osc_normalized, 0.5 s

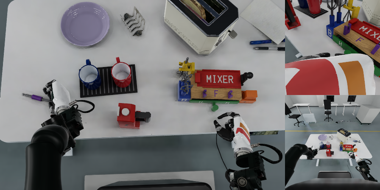R 342 -231 71, 61 62 -50, 71 -70 0, 10, tips -49 113 193, -56 148 212, -55 106 159, -75 108 152, -96 111 146. L 439 376 6, -4 50 -87, 98 -15 -13, 5, tips 35 123 186, 39 162 194, 42 129 142, 58 138 132, 77 146 123. Camera 166 35 1075, 26 -1 -97, -3 -100 0

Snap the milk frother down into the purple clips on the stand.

[0.000, 0.000, 0.000, 0.000, 0.000, 0.000, 0.84, 0.000, 0.000, 0.000, 0.000, 0.000, 0.000, 0.000, 0.000, 0.000, 0.000, 0.000, 0.000, 0.000, 0.000, 0.000, -0.016, -0.046, -0.003, -0.010, -0.005, 0.075, 1.00, 0.000, 0.000, 0.000, 0.000, 0.000, 0.000, 0.000, 0.000, 0.000, 0.000, 0.000, 0.000, 0.000, 0.000, 0.000]
